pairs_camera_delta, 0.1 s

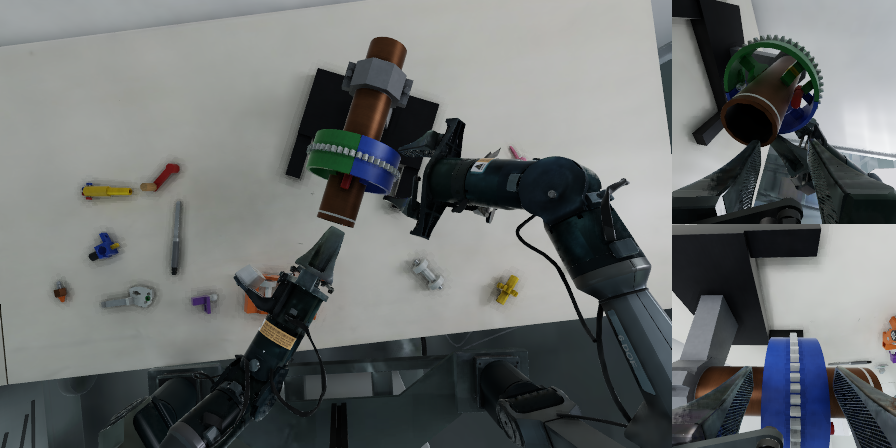R 99 -72 519, -56 -17 81, -31 95 -1, 72. L -5 24 487, 48 -85 24, 4 -25 -97, 43. Camera 696, -1 -2 -100

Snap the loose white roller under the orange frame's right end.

R: position x=+0 y=+0 z=+0 grip=-1 | L: position x=+14 y=+22 z=+24 rotation rx=-4.9 ry=-8.1 rz=+8.5 grip=+1
